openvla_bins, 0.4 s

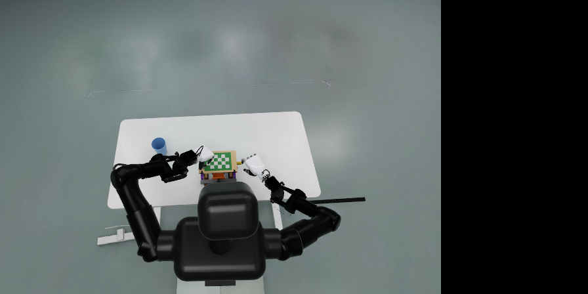R 123 106 1294, -68 18 71, -28 -96 -3, 27, tips -45 123 184, -47 171 203, -49 123 148, -68 130 138, -88 137 128. L -68 90 1236, 20 65 73, 62 -66 42, 12, tips 36 116 189, 39 166 199, 43 125 148, 65 130 140, 85 134 133. Camera 1309, 0 -47 -88

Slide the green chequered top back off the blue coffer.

125 116 107 137 120 122 90 128 128 128 128 128 128 128 128 128 128 128 128 128 128 128 81 133 127 140 122 125 29 128 128 128 128 128 128 128 128 128 128 128 128 128 128 128
